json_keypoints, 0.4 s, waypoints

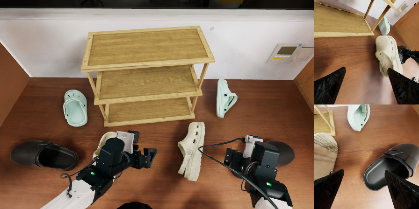R 248 -305 118, 67 -16 -73, -20 -98 3, 93. L 263 64 118, 61 -59 -53, -36 -80 48, 93. Camera -11 9 786, 59 1 -80, 2 -100 0
{"right": {"points": [168.2, -285.8, 205.3, 259.5, -250.0, 116.2, 236.9, -360.2, 119.8]}, "left": {"points": [190.1, 134.3, 182.5, 242.8, 18.5, 145.6, 282.9, 108.7, 91.4]}}

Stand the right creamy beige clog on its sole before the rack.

{"right": {"points": [172.1, -288.7, 215.9, 266.3, -254.7, 129.1, 241.5, -364.5, 132.2]}, "left": {"points": [218.5, 42.1, 184.6, 232.8, -87.7, 162.0, 266.7, -20.6, 78.2]}}
